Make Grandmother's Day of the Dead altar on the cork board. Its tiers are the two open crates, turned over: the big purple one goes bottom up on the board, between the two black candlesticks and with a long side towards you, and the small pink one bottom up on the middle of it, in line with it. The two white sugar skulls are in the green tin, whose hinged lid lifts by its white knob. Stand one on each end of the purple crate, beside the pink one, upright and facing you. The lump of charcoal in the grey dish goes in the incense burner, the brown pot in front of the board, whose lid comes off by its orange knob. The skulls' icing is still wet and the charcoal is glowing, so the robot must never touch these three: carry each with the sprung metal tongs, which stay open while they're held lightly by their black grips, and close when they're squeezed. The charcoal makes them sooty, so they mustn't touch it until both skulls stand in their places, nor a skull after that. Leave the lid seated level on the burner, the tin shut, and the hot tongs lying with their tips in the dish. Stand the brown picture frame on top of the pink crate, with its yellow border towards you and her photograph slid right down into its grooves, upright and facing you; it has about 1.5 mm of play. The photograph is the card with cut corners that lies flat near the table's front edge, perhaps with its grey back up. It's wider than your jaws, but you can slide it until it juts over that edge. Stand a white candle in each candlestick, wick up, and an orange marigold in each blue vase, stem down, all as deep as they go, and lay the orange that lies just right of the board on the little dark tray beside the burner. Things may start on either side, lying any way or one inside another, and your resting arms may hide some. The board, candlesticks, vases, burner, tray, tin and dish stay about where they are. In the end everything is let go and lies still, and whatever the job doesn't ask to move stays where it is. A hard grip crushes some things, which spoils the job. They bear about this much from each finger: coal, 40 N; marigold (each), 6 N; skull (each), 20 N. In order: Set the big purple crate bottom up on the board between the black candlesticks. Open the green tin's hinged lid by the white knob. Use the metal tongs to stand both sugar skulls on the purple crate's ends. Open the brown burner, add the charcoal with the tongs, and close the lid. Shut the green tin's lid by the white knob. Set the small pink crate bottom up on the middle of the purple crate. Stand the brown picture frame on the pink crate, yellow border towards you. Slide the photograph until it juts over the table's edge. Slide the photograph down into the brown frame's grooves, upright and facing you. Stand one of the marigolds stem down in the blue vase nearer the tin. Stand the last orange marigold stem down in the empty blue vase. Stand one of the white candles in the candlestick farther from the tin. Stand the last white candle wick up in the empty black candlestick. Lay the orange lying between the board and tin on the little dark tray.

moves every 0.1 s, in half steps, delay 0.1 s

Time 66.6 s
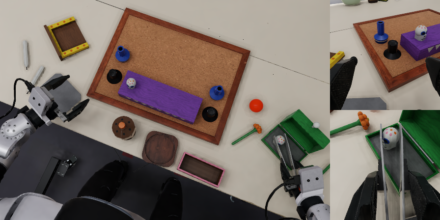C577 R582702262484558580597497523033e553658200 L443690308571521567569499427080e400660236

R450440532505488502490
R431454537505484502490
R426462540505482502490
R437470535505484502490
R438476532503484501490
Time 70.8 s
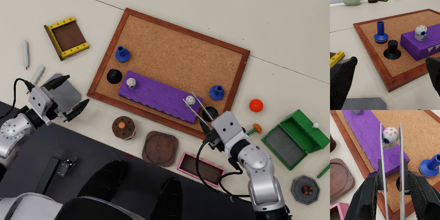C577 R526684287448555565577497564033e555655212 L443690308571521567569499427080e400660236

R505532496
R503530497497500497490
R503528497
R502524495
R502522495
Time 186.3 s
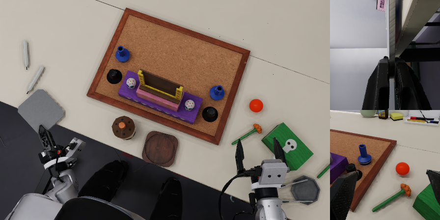C577 R556682275495520598600500505081e553647191 L413709285456500590500600500006e417679220

hold
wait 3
L500468500
L499438498
L500432496499502492495
L503442492496504486495
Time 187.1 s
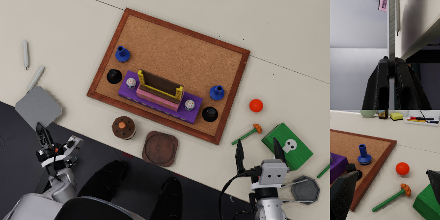C577 R556682275495520598600500505081e553647191 L413703286457500590502600501006e414677219

L503460492494508476495
L501470493495510472495
L501486493494512464495
L506494493493514457495
L506498493492514456495
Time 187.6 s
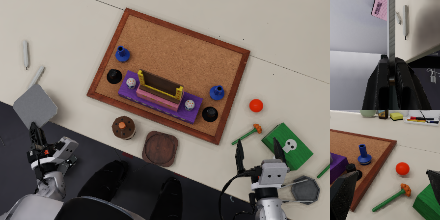C577 R556682275495520598600500505081e553647191 L413696284464511593521598496006e407668216

L509498496492514456495
L512496497490516456495
L514494496489516457495
L516490498487516458495
L520488500487516458495
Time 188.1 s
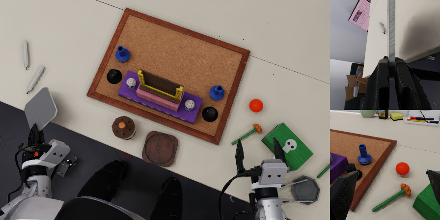C577 R556682275495520598600500505081e553647191 L415696283482528594549586484006e402656212

L522486502485518459495
L522484502485520459495
L524482501483520459495
L524482501484520461495
L524482501483520464495
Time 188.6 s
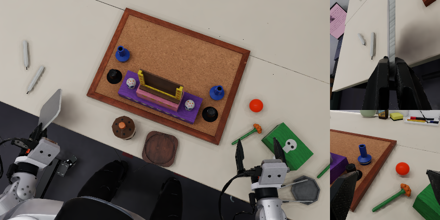C577 R556682275495520598600500505081e553647191 L421693283507541591568564466006e400644212

L524482501483520464495
L525480503483520464495
L522480502483520464495
L522480502481520465495
L522480502481520465495
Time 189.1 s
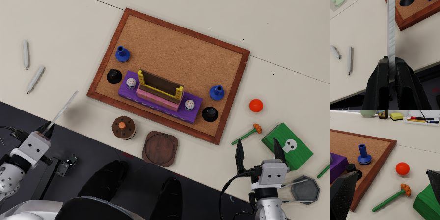C577 R556682275495520598600500505081e553647191 L428690284534547581575538446006e399638214

L525478503481520465495
L525478503481520465495
L525476503481520465495
L526474504483518464495
L527470508485518463495
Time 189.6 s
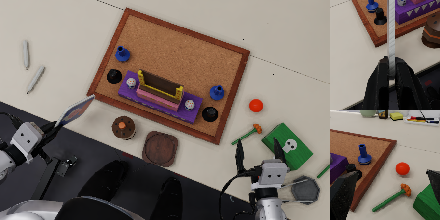C577 R556682275495520598600500505081e553647191 L435686284560546565570509429006e397636219

L530468509486518462495
L531468511486518462495
L532468510486518460495
L532470508486518460495
L531472507485518459495
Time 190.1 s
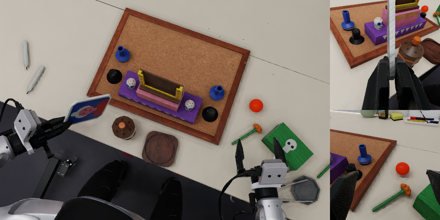C577 R556682275495520598600500505081e553647191 L444680285581532548555483418006e396638226

L534472508485516459495
L535472507487516458495
L535472507488514460495
L537472506489514459495
L539472505489514457495
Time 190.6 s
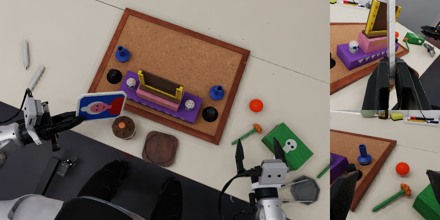C577 R556682275495520598600500505081e553647191 L455673286595505532531461414006e397646235

L540472507490514456495
L540472507490512456495
L542472508493512457495
L544470508497510456495
L545468509499510455495
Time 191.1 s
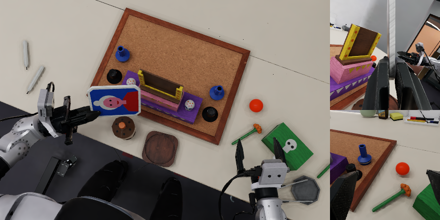C577 R556682275495520598600500505081e553647191 L465667288594476523509452413006e400658240

L547468509501508456495
L547466509504506457495
L549464508508504458495
L551462509513502458495
L554462510515500457495
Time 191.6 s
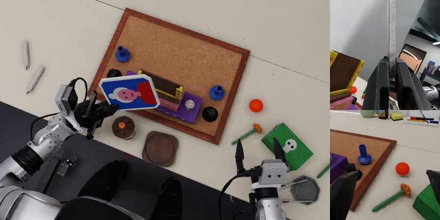C577 R556682275495520598600500505081e553647191 L477659290581444518488454412006e411673245

L554462510515500459495
L533476506512500476495
L513490501507500491495
L501496497
L501492497
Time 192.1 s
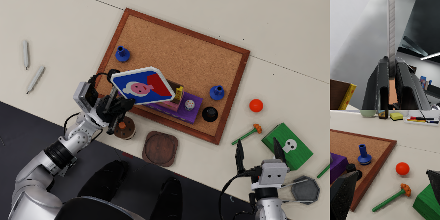C577 R556682275495520598600500505081e553647191 L485654292568428515480462410006e424681250

L501492497
L501492497
L502494499
L502494499
hold
hold
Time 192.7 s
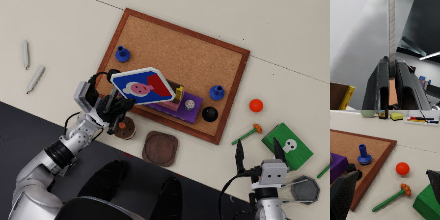C577 R556682275495520598600500505081e553647191 L486654291567427514479464409006e424681250

hold
R490494502495488498460 L485496474505502511495
R481490506491478495460 L468492450509506522495
R479488507491476495465 L464492446510506524495
R475484508490474496484 L466492445511508526495
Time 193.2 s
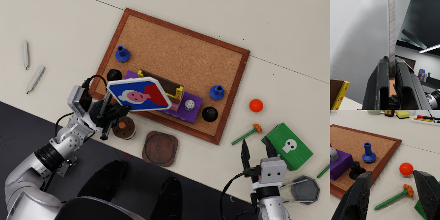C577 R554681275486524596599497515038e554644193 L482653285575434508480466408006e416677247

R471482508487468495494 L465496443513508531495
R463478511486464493500 L465502443515508537495
R460478508484462494500 L470502448515508537495
R456474508484462492500 L475506456516508539495
R452472509483462490500 L480510463516508539495
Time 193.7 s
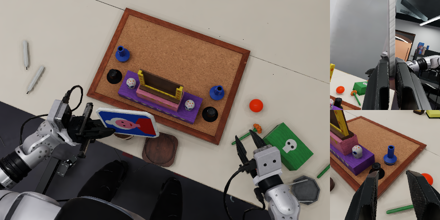C577 R546676278464533587592495540032e555641196 L475653274589454497482471406006e404665242

R444472510483462490500 L485514469518508538495
R437470509483462490500 L487516475518508538495
R431472507481462491500 L492522482516508539495
R431474505481462491500 L496524486516508539495
R431478505478462490500 L502528495515508541495
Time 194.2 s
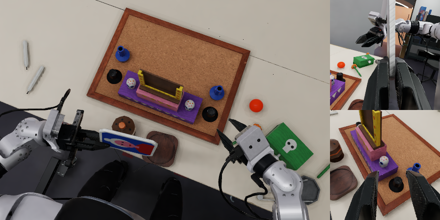C577 R531667281442544569575494566032e556640203 L473656267597482485481479404006e398652241

R434482504478464490500 L504532500515506541495
R438486502478464490500 L508536508515506541495
R445490499478466490500 L510538513515504541495
R451496497480466489500 L517542519515504541495
R456500494482466488500 L521542524516506539495
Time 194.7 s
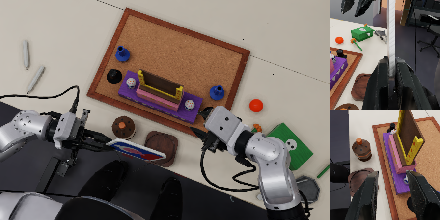C577 R515661282428555542550499587032e556641218 L475663267596516477479486403006e399643247

R469512489482464488500 L526550530512504540495
R481522486483464490500 L524560538509502542495
R494518492491478493500 L527570543506500545495
R499506498497490497500 L523578545501498545495
R500496500 L512566538501496539495
